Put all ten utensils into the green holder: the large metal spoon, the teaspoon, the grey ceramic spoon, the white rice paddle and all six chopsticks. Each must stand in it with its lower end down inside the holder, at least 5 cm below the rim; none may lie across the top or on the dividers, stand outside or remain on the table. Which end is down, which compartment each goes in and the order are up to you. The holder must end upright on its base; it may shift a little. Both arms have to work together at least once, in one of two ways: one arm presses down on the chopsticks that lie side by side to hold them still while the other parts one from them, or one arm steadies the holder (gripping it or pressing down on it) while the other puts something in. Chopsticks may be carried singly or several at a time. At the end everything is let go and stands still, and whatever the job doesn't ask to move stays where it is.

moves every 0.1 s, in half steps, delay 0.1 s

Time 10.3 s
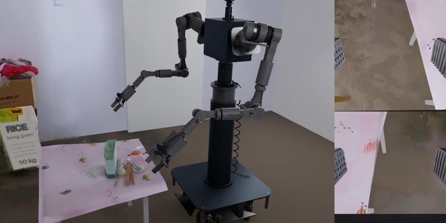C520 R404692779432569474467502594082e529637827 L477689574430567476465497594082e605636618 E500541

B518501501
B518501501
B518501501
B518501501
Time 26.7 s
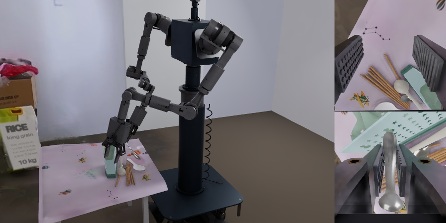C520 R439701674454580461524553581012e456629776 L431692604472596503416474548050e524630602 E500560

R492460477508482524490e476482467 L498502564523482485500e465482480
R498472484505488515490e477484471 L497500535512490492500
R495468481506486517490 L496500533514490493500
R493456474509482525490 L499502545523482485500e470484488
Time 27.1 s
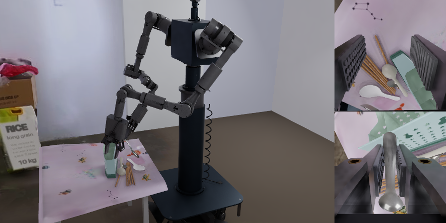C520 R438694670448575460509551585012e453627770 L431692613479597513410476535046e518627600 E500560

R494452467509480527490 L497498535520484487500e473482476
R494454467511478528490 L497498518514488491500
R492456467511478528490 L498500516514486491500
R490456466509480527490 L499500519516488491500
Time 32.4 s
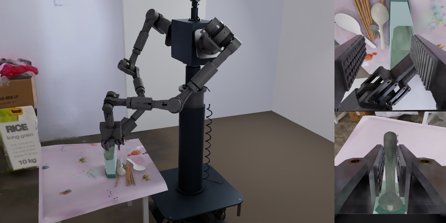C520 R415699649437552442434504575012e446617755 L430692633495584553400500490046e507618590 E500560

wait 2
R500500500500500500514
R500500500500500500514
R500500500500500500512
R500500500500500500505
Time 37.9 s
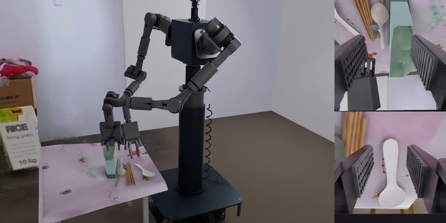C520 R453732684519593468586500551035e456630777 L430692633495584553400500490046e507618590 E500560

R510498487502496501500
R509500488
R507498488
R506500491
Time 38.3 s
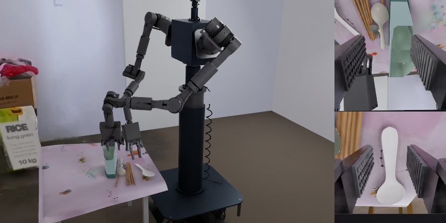C520 R455732681520593468585500552035e454628774 L430692633495584553400500490046e507618590 E500560

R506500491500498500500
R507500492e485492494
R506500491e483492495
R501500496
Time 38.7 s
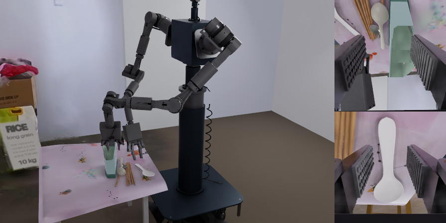C520 R457732679520593469585499553035e453628772 L430692633495584553400500490046e507618590 E500560

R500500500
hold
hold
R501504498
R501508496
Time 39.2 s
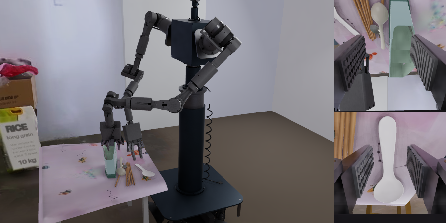C520 R457732679520593469585500553035e452627771 L430692633495584553400500490046e507618590 E500560

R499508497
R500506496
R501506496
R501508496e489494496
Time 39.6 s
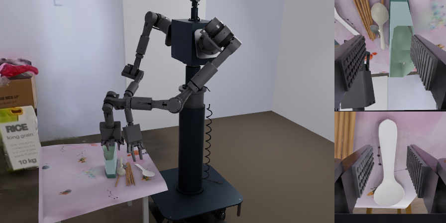C520 R457734679520593469585500553035e452627770 L430692633495584553400500490046e507618590 E500560

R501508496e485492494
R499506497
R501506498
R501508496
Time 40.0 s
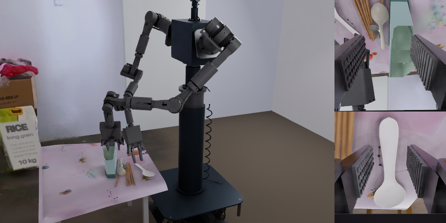C520 R457736678520593469585500553035e451626768 L430692633495584553400500490046e507618590 E500560

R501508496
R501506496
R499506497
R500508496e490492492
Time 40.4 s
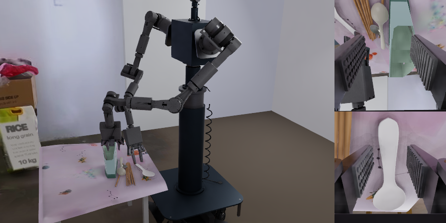C520 R457737677520593469585500553035e452625766 L430692633495584553400500490046e507618590 E500560

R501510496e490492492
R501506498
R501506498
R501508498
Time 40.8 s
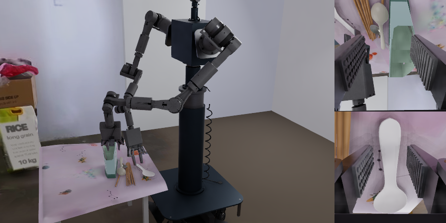C520 R457739677520593469585499553035e451624765 L430692633495584553400500490046e507618590 E500560

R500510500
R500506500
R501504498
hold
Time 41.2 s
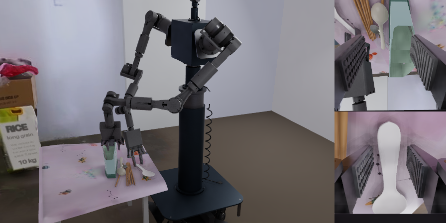C520 R457741677520593469585499553035e452624763 L430692633495584553400500490046e507618590 E500560

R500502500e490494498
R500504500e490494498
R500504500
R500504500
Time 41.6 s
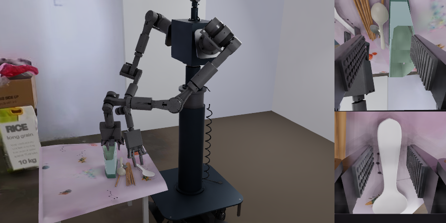C520 R457741676520593469585499553035e451623762 L430692633495584553400500490046e507618590 E500560

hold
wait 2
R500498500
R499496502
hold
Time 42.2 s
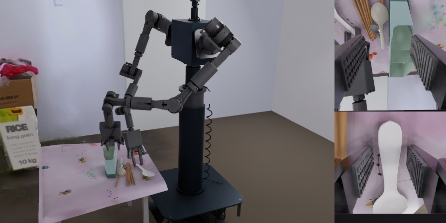C520 R457741676520593469585500553035e451623762 L430692633495584553400500490046e506618590 E500560

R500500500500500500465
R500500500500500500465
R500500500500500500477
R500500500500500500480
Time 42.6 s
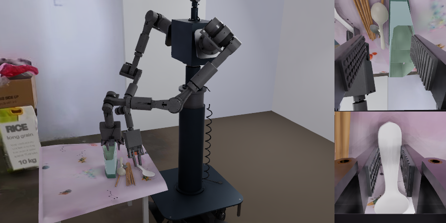C520 R457741676520593469585500553021e450623763 L430692633495584553400500490046e506618590 E500560

R500500500500500500480
R500500500500500500480
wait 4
R490476498 L497502518498502499492
R480454496501498503490 L492506536494502500492
R472444495501490513490 L493506540494502500489
R470438495500484522490 L494506538494502500500
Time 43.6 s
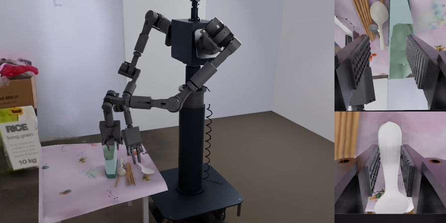C520 R455735677519594470584501554021e447623765 L429693637496586551400501491037e505618592 E500560

R476450495499486519490 L493504529
R480452496500482522490 L494506532494502500494e488492508
R478442496502478527490 L494508538492500499494e482488512
R477440493502478529490 L495514528494502500494
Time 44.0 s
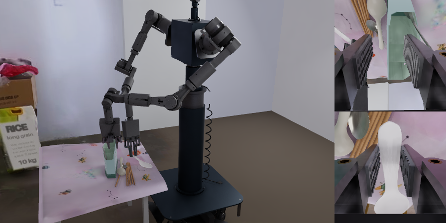C520 R449724676506596473575513565021e440620767 L428694644496588547400500491030e503617596 E500560

R480442492501476530490 L498518523
R483444493501476530490e471472482 L499518514
R483446493502476529490e472470478 L499518508
R481448493502476529490 L500516506e493492495
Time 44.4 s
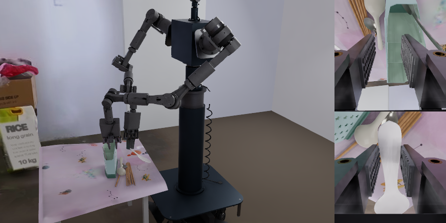C520 R445711675489596474558527577021e435615765 L427698648497589545400500491027e501616599 E500560

R481450493501478530490 L500516506e493492491
R485452494501476530490 L501518503
R487452495502476529490 L501516503
R485452494502478529490 L502516507
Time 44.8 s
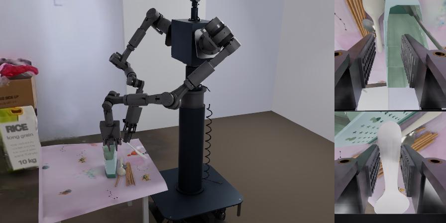C520 R441700674472592472536537586021e431610761 L427702650496589545400500492027e500615599 E500560

R485454494502476529490 L500514506
R486454492503476529490 L500512504
R483454493503478531490 L500512504e493492495
R484456492502476529490 L500514504e491490494
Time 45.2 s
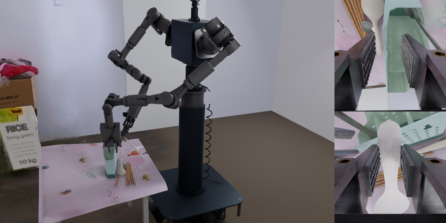C520 R437690673457584468511540591021e429605757 L427705651497589545400500492027e499615601 E500560

R483458493502476529490 L500514500
R481458493501476530490 L499512504
R483460493502476529490 L500512504
R481460495502478529490 L502512505
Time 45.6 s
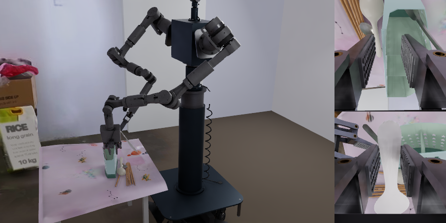C520 R433681672445574460485539591021e427601753 L427708651496589545400500491027e498614601 E500560

R479462494503478529490 L500512504
R479464494503476529490 L500508504498500499485
R477464493502476529490e488490504 L499502502498500499485e493492491
R477464493502476529490e488492508 L500500500500500500478e493492484
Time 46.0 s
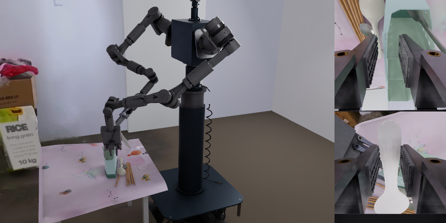C520 R428672670438561451461531587021e424597751 L427710653497589545400501492015e497613603 E500560

R475468497503478529490 L500502494498500499491
R474470494503478529490
R475474492500480526490
R484484496502488518490
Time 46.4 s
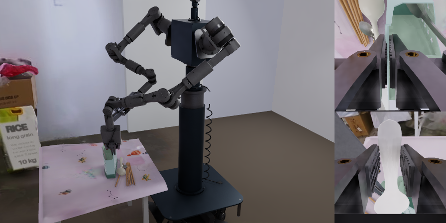C520 R423665669435548441442519579021e421593752 L427709653497589545400501492002e496612602 E500560

R488486497503490514490
R486486497501488513490e489496513
R486488497499490513490e490500515 Le497494486
R488490497500492511490 Le497494486
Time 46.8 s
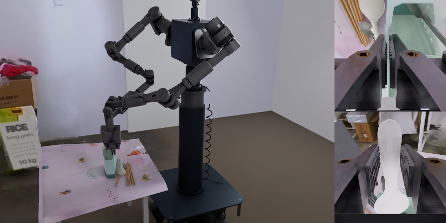C520 R420661667435540435433511574021e419591753 L427709654497589545400501491002e496612602 E500560

R492494499501494509490 L502502494
R492494499502494507490
R492494499502494507490
R492492499501494509490
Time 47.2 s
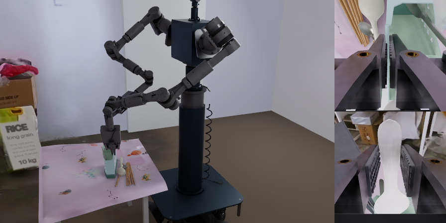C520 R419660667437537432429507570021e418590754 L426709653497589545400501492002e496611601 E500560

R494494498502496507490
R496498499
Re499506508 Le497494490
Re498506510 Le497494490
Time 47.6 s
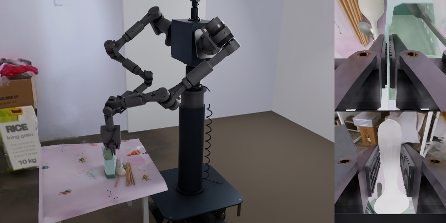C520 R418659667437535431427503568021e417589754 L427709653497589545400501491002e496611600 E500560

hold
hold
hold
hold
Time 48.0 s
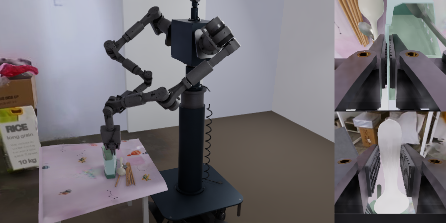C520 R417658667437535431427503568021e417590755 L426709653497589545400500491002e495610599 E500560

R500520500
R500538500
R499552504501500498490
R502560501501498496490
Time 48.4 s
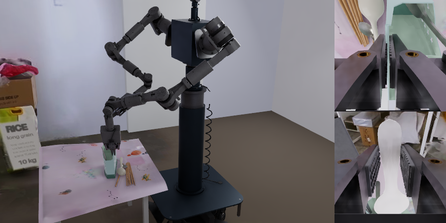C520 R417664667437535431427503568021e419593755 L426709653497589545400500491002e495610599 E500560

R497564501503500497490
R498564499
R498564499503500497490e525540518
R498562499e522538521
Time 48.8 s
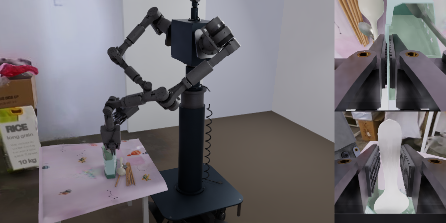C520 R417677666438537431426503567021e423599757 L426709653497589545400500491002e495610599 E500560

R495538502
R497532501501502496490
R499534497
R498530499503500499490
